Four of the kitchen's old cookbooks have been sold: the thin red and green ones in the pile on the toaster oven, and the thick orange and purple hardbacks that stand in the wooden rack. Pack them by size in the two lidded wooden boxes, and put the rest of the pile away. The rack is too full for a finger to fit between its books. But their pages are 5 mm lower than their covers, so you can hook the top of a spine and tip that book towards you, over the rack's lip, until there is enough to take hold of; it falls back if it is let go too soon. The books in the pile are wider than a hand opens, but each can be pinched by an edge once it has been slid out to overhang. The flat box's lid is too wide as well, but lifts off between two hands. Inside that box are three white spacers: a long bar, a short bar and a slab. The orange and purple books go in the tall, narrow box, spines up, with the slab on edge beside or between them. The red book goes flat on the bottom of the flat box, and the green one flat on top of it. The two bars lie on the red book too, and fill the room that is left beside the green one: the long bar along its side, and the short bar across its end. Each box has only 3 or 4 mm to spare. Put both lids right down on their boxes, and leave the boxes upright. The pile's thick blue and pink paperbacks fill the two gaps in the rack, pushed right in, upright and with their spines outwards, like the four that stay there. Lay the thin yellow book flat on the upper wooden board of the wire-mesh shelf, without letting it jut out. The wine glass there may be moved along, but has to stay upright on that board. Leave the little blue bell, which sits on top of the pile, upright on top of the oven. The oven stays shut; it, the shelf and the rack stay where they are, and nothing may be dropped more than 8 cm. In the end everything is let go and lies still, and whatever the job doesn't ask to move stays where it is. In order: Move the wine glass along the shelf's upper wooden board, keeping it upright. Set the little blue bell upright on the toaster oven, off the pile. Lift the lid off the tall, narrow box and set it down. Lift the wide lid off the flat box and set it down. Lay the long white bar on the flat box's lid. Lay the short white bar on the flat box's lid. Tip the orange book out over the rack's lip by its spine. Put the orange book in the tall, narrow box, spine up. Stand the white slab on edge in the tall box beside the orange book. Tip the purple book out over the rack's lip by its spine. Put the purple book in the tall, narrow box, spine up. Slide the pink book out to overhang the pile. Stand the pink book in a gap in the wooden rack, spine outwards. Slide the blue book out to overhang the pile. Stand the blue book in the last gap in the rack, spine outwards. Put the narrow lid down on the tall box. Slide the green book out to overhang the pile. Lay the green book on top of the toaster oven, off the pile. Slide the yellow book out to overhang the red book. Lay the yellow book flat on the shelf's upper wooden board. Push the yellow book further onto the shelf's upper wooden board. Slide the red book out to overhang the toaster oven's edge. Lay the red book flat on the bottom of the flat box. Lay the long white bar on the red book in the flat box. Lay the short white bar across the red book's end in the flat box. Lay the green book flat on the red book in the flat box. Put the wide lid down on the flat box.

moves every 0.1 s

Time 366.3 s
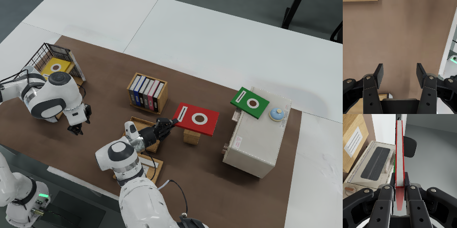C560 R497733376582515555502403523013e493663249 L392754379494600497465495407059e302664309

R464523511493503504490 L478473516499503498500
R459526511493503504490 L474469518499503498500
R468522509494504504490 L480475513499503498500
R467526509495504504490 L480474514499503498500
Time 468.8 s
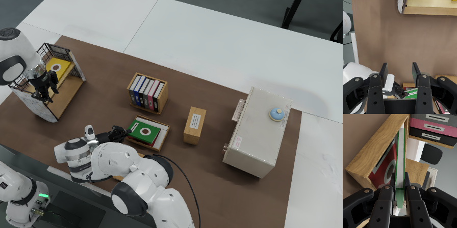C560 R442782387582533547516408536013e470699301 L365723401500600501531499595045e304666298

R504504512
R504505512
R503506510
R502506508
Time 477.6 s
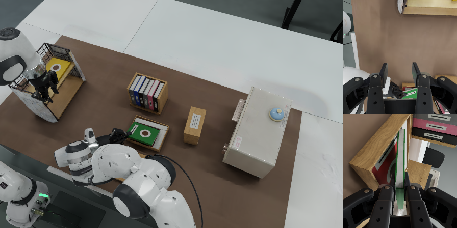C560 R442783384579535550518408536013e472695299 L365723401500600501531499595045e304666298

R501504499
R501503499
R500502500
hold
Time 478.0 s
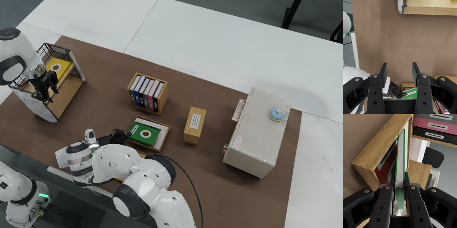C560 R442784384579535550517408536013e472695299 L365723401500600501531499595045e304666298

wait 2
R500501501
R500501502
R500501503
R500500503
R500500504500500500490
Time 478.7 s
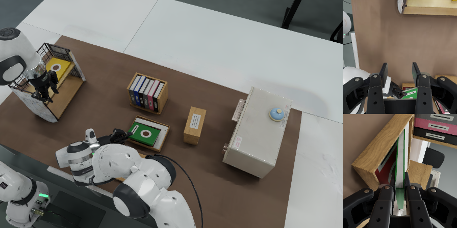C560 R442784385579535550518409536013e473695299 L365723401500600501531499595045e304666298

R501500505
R501500506
R501500506
R501499507
R500499507
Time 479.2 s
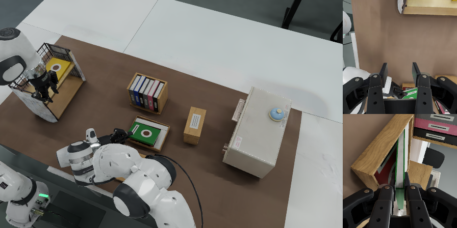C560 R443784385579535550518408536013e473695299 L365723401500600501531499595045e304666298

R500499507
R500499506
R499499505
R499499505
R499499505
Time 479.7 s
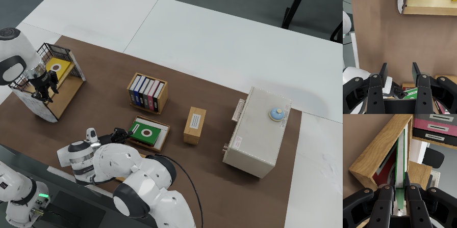C560 R443784386579535550518408536013e473695299 L365723401500600501531499595045e304666298

R499500504
R498500502
hold
hold
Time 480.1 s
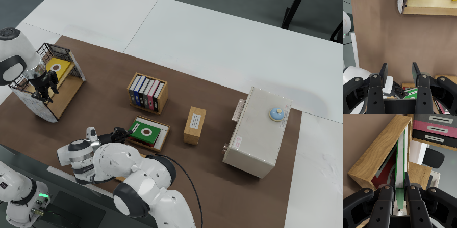C560 R443784387579535550518408536013e472696300 L365723401500600501531499595045e304666298

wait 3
R500499500
R501499501
R502499502500501499490
R502500503
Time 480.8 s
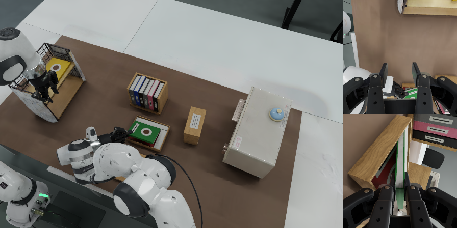C560 R443784387579535550517409537013e472696300 L365723401500600501531499595045e304666298

R502500503
R503500504
R503499504
R503499504
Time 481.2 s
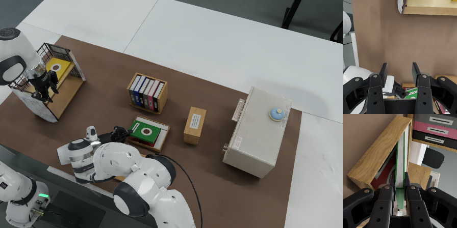C560 R443784388579535550517409537013e472697300 L365723401500600501531499595045e304666298

R503499505
R504499505
R504499505
R504499506
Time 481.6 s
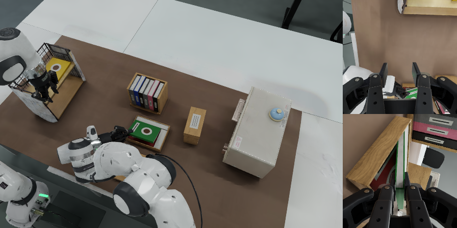C560 R443784388579535550517409537013e472697300 L365723401500600501531499595045e304666298

R504499505
R504500504
R504500504
R504500503
R504500503
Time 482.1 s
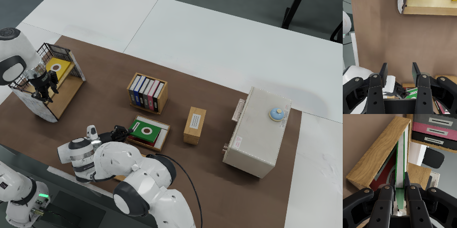C560 R443784389580535550517409537013e472697300 L365723401500600501531499595045e304666298

R503500503
R502500502
hold
hold
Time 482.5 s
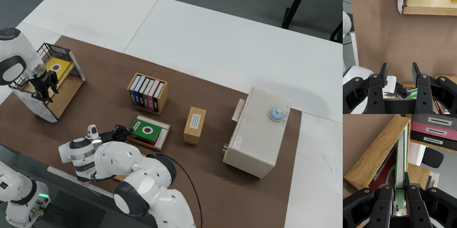C560 R444784390580534549517408536013e473697301 L365723401500600501531499595045e304666298

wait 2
R500500499
R501500499
R502501499500499500490
R503501499
R504501498501498500490
R505501498
R504501498499499503490
R504501498496500506490
R504500498494501510514
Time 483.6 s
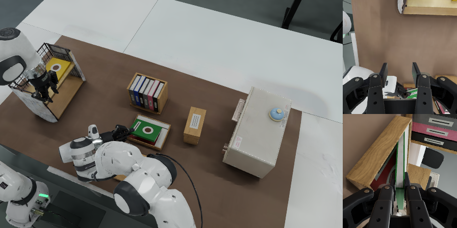C560 R445785390579535550517409537013e473697301 L365723401500600501531499595045e304666298

R504499496492501512505
R503499494491503514513
R502497492490503514500
R500495490491503513509
